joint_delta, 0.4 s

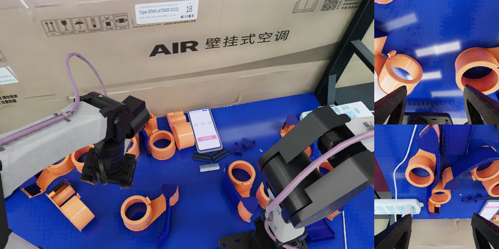R joints -82 77 70 -83 -18 96, 80 -433 207, 30 3 -95, -3 100 2, 62. L joints -40 91 64 -72 -9 -25, 194 100 123, -2 22 -98, -27 -94 -20, 58. Camera -123 -21 733, 59 -13 -80, -21 -98 0

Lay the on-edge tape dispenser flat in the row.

R500500500500500500501 L604657586481408604501
